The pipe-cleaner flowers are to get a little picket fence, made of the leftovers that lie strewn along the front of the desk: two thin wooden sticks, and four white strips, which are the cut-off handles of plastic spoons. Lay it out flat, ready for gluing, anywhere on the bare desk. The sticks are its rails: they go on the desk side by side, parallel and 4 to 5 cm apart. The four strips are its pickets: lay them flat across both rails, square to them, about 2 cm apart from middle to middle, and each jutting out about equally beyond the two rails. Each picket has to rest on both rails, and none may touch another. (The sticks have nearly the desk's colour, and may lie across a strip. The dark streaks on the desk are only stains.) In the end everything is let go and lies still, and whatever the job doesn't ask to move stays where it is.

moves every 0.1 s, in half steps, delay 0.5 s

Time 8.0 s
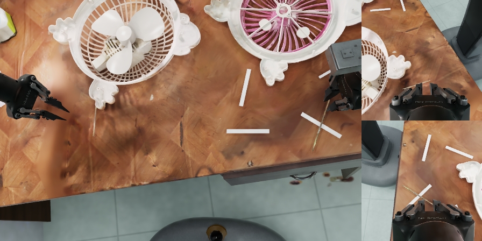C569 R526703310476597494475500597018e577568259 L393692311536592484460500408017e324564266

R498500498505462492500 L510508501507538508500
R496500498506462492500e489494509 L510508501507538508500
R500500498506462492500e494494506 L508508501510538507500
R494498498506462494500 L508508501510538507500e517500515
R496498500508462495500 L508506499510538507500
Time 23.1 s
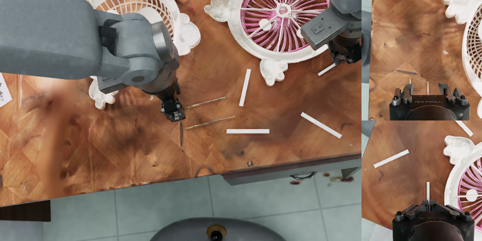C569 R533709335500600501447499585003e550562285 L451704314500600502481499598070e393558303

L460482471
L464484470
L458480469e481462479
L454478467e486460475
L468484474
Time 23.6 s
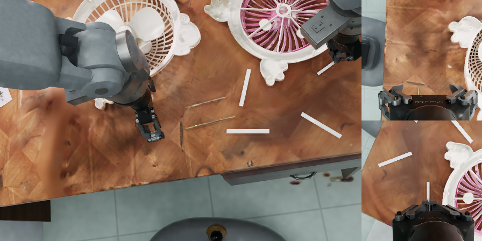C569 R533707334500600501444499583003e550560284 L440697307501600501480499598102e386547298

L475488476
L477490481
L479490485
L483492489e505480488
L487494491e511480491
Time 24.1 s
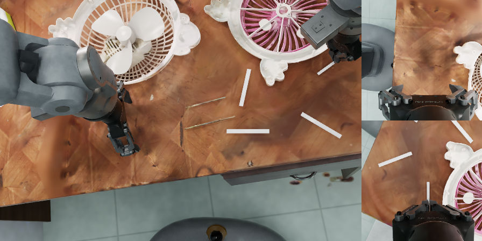C569 R533707334500600501444500583003e551560284 L431693300500600501480499598102e380540294

L489494491
L491496491
L493496492
L491496491
L490494493
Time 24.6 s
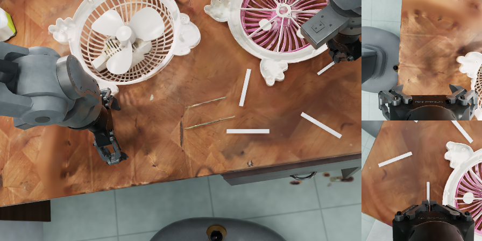C569 R533707334500600501444500583003e551560284 L426690297501600501480499598102e377536291

L494496498
hold
hold
hold
R485500489500492500499
